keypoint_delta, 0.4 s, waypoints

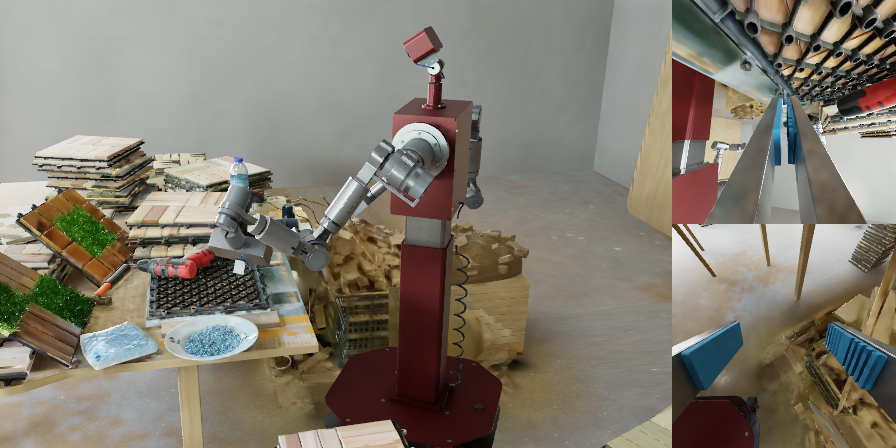R 13 922 2546, -68 70 24, 35 2 94, 74. L -229 768 1798, 8 65 76, -97 -13 21, 4. Base. Camera 868, 0 34 94, 100 0 0

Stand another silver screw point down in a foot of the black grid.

R500500500 L504530519500481512492475519 B500500499
